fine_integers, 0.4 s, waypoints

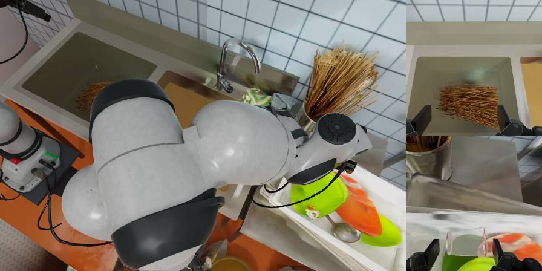R 399 -662 453, 29 -27 -92, -7 -96 26, 76. L 348 360 651, 48 -2 -88, -1 -100 2, 90. Camera -29 -447 1208, 39 21 -90, 47 -88 0
39890,-66179,45284,28342,-474,4365,7619,34825,36042,65139,30262,-23,7710,8960

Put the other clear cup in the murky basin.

40285,-66341,45089,28346,-423,4380,1791,34826,36041,65145,30261,-24,7712,8960
